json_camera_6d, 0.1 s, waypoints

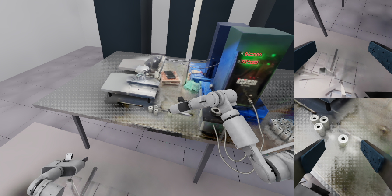R 171 66 845, -27 19 95, 93 -21 30, 65. L -412 363 829, -1 12 99, 100 -1 1, 94. Base. Camera 646, 1 -81 -58
{"right": {"position": [0.171, 0.066, 0.845], "rotation": [-0.257, -0.959, 0.119, 0.929, -0.211, 0.303], "gripper": 0.065}, "left": {"position": [-0.412, 0.363, 0.829], "rotation": [-0.013, -0.993, 0.121, 1.000, -0.012, 0.008], "gripper": 0.094}, "base": [0.000, 0.000, 0.000]}

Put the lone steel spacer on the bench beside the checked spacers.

{"right": {"position": [0.171, 0.063, 0.840], "rotation": [-0.259, -0.959, 0.113, 0.928, -0.215, 0.304], "gripper": 0.065}, "left": {"position": [-0.412, 0.362, 0.829], "rotation": [-0.014, -0.993, 0.119, 1.000, -0.013, 0.009], "gripper": 0.094}, "base": [0.000, 0.000, 0.000]}
